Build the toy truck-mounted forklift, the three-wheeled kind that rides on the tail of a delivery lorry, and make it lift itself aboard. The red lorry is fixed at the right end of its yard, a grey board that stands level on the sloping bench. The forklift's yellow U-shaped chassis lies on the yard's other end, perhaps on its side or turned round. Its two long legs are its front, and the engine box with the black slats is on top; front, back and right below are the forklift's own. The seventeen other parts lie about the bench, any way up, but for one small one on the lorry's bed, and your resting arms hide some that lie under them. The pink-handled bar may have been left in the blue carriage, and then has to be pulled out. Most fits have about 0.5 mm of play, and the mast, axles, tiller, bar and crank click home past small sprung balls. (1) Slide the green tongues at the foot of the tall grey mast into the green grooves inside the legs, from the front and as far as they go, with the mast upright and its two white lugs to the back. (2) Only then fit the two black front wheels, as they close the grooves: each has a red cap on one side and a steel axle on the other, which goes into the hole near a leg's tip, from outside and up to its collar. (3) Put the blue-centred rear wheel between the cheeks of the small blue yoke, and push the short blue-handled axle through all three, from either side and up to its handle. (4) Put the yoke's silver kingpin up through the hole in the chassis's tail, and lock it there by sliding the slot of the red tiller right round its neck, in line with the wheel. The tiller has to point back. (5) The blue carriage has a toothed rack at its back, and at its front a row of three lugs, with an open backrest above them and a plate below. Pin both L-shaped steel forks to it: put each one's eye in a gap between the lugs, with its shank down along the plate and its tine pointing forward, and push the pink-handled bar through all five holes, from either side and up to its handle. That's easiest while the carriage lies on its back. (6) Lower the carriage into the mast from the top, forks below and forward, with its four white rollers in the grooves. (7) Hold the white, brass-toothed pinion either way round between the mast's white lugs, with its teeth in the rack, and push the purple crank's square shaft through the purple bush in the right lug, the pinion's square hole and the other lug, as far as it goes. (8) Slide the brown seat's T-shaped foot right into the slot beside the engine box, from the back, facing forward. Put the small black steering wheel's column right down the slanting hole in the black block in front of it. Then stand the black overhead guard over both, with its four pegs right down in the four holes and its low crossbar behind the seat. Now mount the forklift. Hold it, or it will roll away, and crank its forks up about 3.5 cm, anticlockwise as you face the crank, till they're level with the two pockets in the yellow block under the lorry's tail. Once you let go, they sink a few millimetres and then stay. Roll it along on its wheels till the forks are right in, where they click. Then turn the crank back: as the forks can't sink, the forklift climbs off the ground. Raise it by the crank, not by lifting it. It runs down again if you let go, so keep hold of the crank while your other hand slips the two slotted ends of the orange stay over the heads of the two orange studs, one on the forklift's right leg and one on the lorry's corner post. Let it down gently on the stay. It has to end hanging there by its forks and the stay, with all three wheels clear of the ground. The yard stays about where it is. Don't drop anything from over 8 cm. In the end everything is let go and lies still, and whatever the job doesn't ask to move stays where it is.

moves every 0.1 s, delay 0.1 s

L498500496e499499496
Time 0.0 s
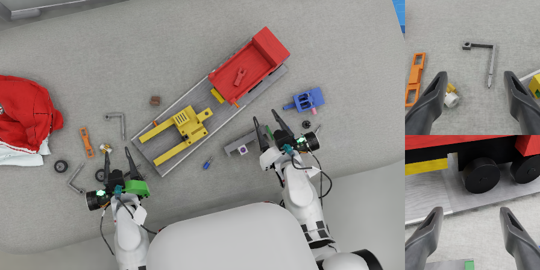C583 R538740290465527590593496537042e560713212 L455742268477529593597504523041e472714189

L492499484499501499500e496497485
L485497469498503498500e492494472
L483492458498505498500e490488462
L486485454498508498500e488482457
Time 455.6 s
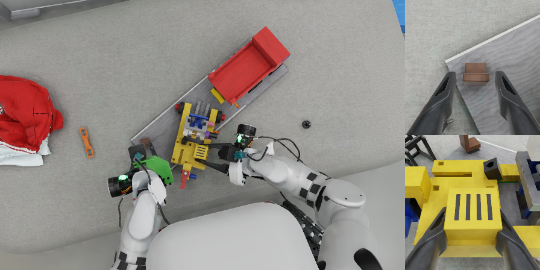C583 R500745268407532520523507597030e568706239 L470741271484565574598499522030e465713197

Le505501497
hold
hold
hold
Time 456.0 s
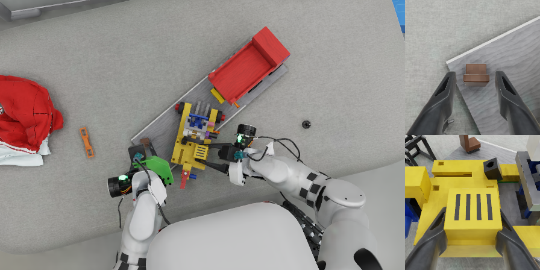C583 R500745268407532520523507597030e568706239 L470741271483565574598500522030e466714197

L499500500501500501500e500500499
L497498502503500503500e499500500
L494496505505500505500e498500501
L491493508508500507500e496499503
L488489512510500510500e495499504
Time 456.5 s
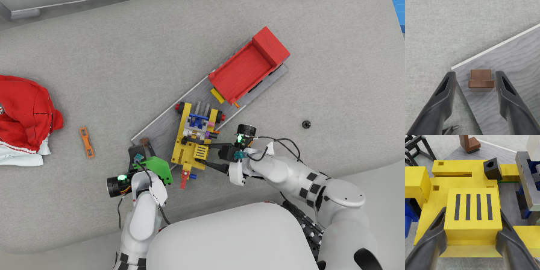C583 R500745268407532520523507597030e568706239 L468739273480558579597504522030e465713197

L487486514512501512500e494499505
L487482515515502514500e493498506
L486480515516502516500e492498506
L487477515518503517500e491498507
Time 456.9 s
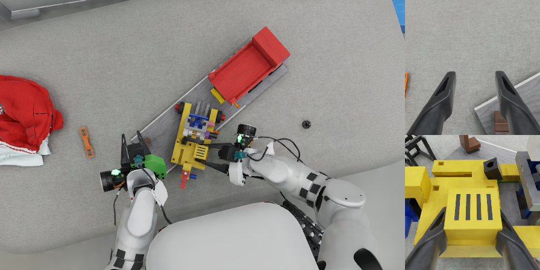C583 R500745268407532520523507597030e568706239 L462733279472536589595519523030e463713199

L489474514519505518500e491497507
L492473513519506519500e491497507
L495471511520507521500e490496508
L498470509521508522500e489496508
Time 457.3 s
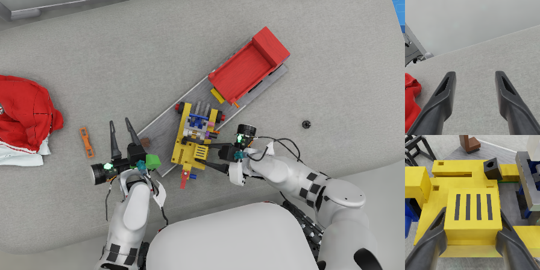C583 R500745268407532520523507597030e568706239 L459723284473506596590537523030e459712202

L501471507520510522500e490495509
L504473504520511522500e490495508
L508476501519513523500e490494508
L511479498518514523500e489494508
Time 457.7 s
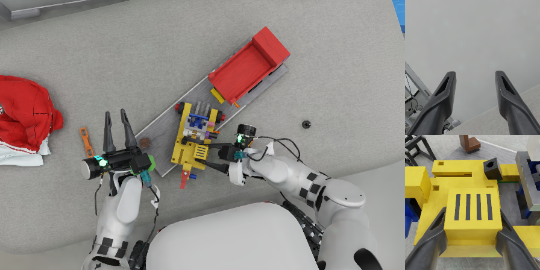C583 R500745268407532520523507597030e568706239 L460711286493470595578558524030e455710205

L512483495517514522500e490494508
L513487493516515522500e490494507
L513491491514516522500e491493507
L512494489513515521500e491493506
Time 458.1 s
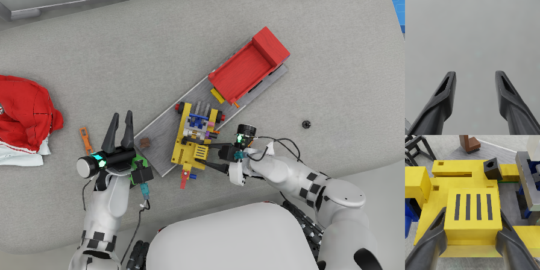C583 R500745268407532520523507597030e568706239 L466705283527451583561575524030e451707208

L511498488511515520500e492493506
L510501488509515519500e492494505
L508504488508514517500e493494505
L505505488507513515500e494494505
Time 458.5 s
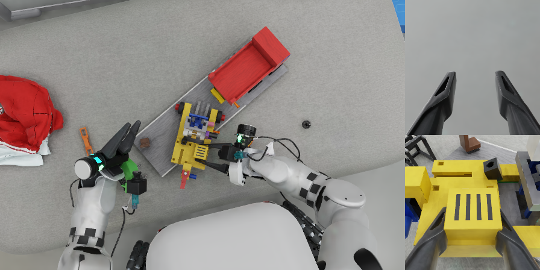C583 R500745268407532520523507597030e568706239 L471705278558452566544586525030e448705210

L504505489505511513500e494495503
L503505490504509511500e495496502
L501505491503508509500e496497502
L500503494502506507500e497497502
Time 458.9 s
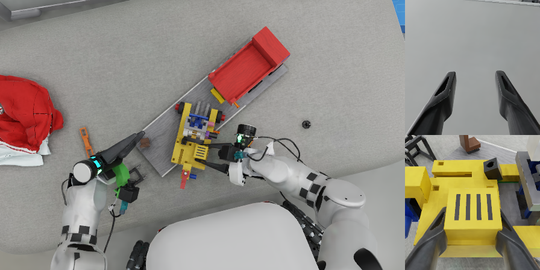C583 R500745268407532520523507597030e568706239 L473707273575459552532591525030e446703211

L500501497501503504500e498498502
Le500499501
hold
hold
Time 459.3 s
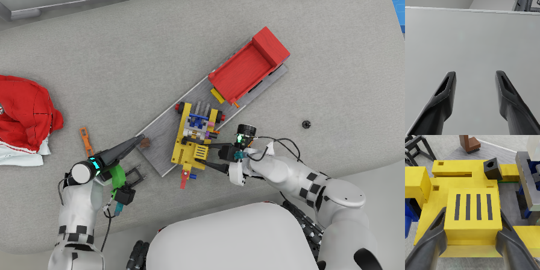C583 R500745268407532520523507597030e568706239 L472708272579463549528593525030e445702212

hold
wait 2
L503500500501502501500e501500502
L511501500501506505500e501499506
L522502499502510509500e501496510
